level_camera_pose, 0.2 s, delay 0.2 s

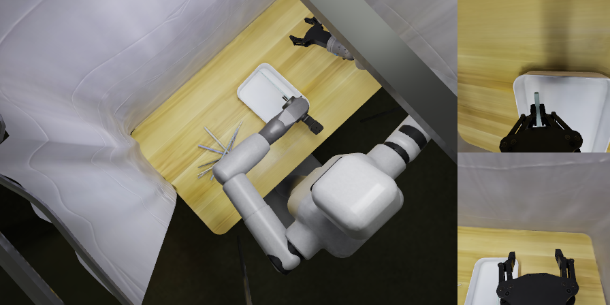R 249 1125 470, -61 58 54, 65 -2 76, 72. L 286 1379 255, 22 95 22, -66 31 -69, 7. Camera 1457, 0 100 4, 100 0 0
R562781368439558554565498576072 L572845314522595522434531431007

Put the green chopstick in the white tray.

L572854315522595522435531431000
